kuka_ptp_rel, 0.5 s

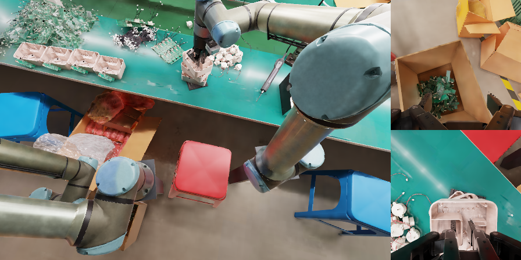R joints 107 -76 107 -121 -91 -6, 477 -20 125, 1 0 -100, -41 91 0, 21. L joints 162 -32 148 -192 -72 22, -135 585 -217, -37 -12 -92, -70 68 19, 87. Camera -87 121 790, 34 -11 -94, -13 -99 7

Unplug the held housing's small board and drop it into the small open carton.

R: PTP_REL {A1 0.02, A2 -4.09, A3 -5.72, A4 9.88, A5 0.01, A6 0.02}
R: GRIP(23.7)
L: GRIP(87.6)
